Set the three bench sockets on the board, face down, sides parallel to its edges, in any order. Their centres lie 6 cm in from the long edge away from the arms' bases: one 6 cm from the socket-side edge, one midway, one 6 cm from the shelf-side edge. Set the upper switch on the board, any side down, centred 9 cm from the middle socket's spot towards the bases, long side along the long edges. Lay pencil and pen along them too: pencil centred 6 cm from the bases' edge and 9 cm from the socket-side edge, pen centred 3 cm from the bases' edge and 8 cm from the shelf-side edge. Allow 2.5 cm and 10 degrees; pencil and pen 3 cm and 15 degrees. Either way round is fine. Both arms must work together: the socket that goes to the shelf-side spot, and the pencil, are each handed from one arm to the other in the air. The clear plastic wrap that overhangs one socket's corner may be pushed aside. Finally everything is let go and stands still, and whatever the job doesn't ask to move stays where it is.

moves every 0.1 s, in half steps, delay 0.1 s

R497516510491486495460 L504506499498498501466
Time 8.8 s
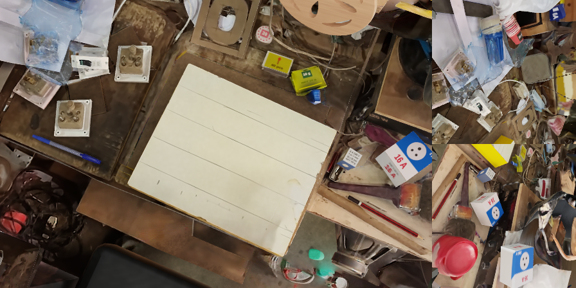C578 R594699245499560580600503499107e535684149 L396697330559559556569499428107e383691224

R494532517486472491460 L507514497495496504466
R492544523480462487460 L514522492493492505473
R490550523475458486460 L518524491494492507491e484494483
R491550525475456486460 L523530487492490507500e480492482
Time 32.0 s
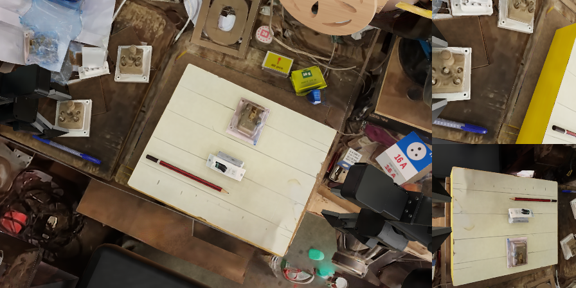C578 R543694269452585522543500590029e576659175 L429729315555584499499500400054e356672243

L498500501500500500488
L500500500500500500488
L500500500500500500488
L500472500
L500442500
L501424502
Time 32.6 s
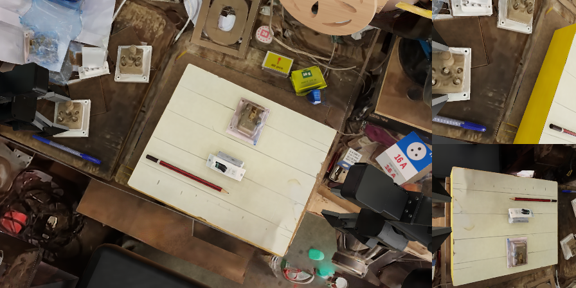C578 R543694269452585522543500590029e576659175 L429726315555584499499499400049e355672243

L501426502
L501456502
L501482504
hold
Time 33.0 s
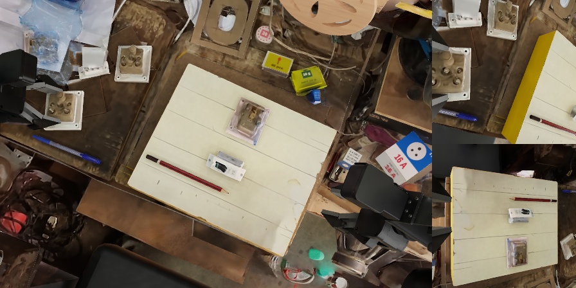C578 R543694269452585522543500590029e576659175 L428715315555584499499500400049e353669244

hold
hold
hold
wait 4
R477508522502500506540 L543492496500508500490
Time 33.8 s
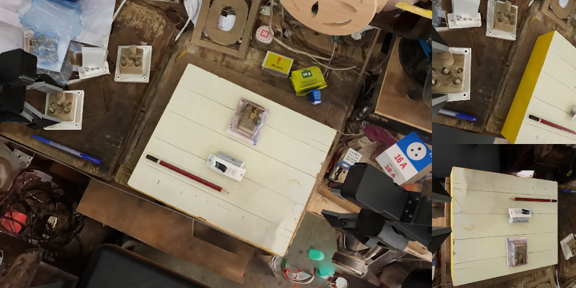C578 R543694269452585522543500590029e576660176 L429715315555584499499500400049e354669246

R452516543506500509540 L588484489500516500490
R428526563506500515540 L626474487502526499490
R417528574507500519533 L637468488502528499490
R411530579507500519522 L644466490502528499490
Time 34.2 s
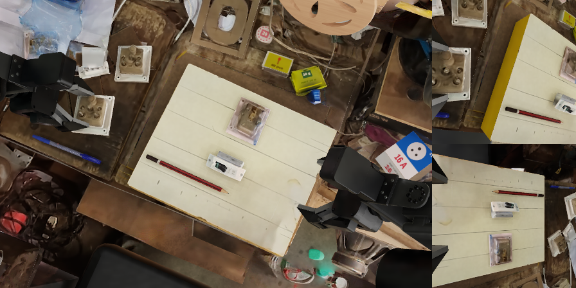C578 R533698278446580526543500590076e571666183 L446712312553584492487499401049e361671255

R412530576509498518511 L643466492501528497490
R409528575509498518500 L645466492503528497490
R411528574507500517500 L643468492504526499490
R420516558504500511500 L634470490502526499490
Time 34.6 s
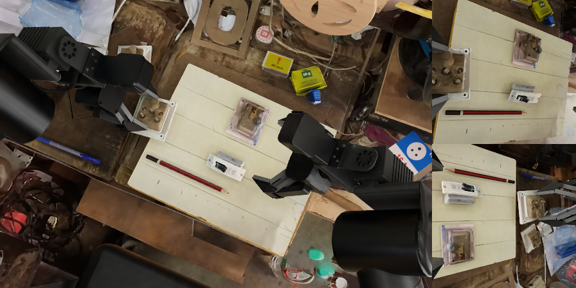C578 R516704294437571530543500590093e561675194 L473707310551584482469499405049e379673271

R432508540502500506500 L623470490502524499490
R463502521 L571482495502512499490
R488500507 L527492498
hold
